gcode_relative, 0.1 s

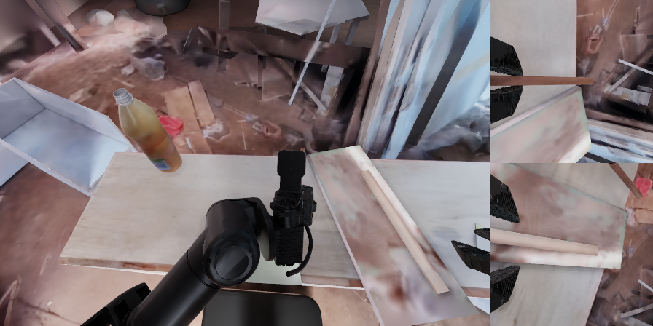R 274 -383 147, 53 23 -82, 40 -92 1, 56. L 410 -87 73, 66 -27 -70, -17 -96 21, 13. Camera 170 24 560, 55 8 -83, 7 -100 -6

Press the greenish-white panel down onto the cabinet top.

T1 G91 G1 X1.8 Y-16.0 Z1.4 A0.4 B-1.3 C-1.5 S56.5
T2 G91 G1 X1.5 Y-17.0 Z-0.9 A-1.0 B0.2 C-0.4 S0.0
